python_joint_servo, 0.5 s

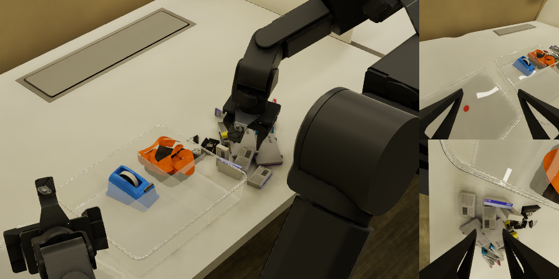R joints -74 26 103 -88 -52 39 60, 405 -81 62, 7 3 -100, 93 36 8, 47. L joints -4 -40 15 97 47 -32 -41, 422 380 147, 80 -37 -47, -42 -91 0, 99. Camera -284 756 949, 53 -56 -63, -73 -69 -1
right.servo_j([-1.285, 0.451, 1.792, -1.544, -0.901, 0.674, 1.049])
right.gripper.move(0.047)
left.servo_j([-0.065, -0.705, 0.267, 1.688, 0.825, -0.550, -0.717])
left.gripper.move(0.099)

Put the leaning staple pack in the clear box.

right.servo_j([-1.244, 0.443, 1.800, -1.509, -0.840, 0.660, 1.004])
